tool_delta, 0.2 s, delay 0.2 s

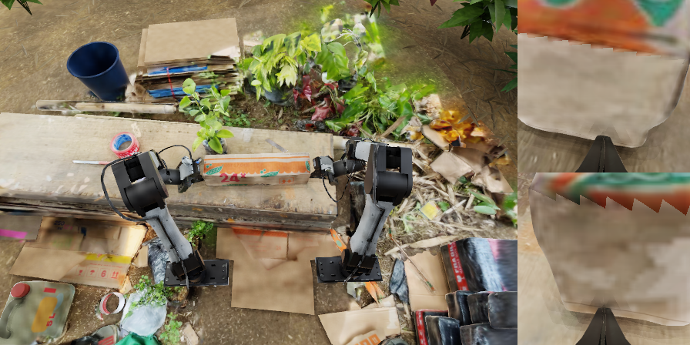R 194 916 467, -83 56 0, -9 -14 99, 0. L -224 916 459, 80 55 22, 23 5 -97, 0. Camera 951, -1 88 47, 100 1 0

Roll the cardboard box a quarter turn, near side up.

R509499509503500496500 L510520509496500500500
